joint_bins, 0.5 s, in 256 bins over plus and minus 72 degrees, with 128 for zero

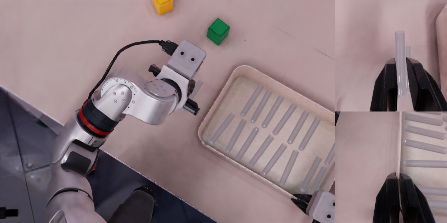R joints -25 -64 24 -2 25 0 70, 246 -128 43, 6 76 -65, 99 4 13, 4. L joints -39 36 -3 -6 -107 75 72, 340 150 53, 58 -8 -81, -6 -100 5, 13. Camera 70 41 922, 22 13 -97, 49 -87 0

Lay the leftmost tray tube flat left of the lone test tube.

128 128 128 128 128 128 128 0 134 134 127 127 132 126 115 0
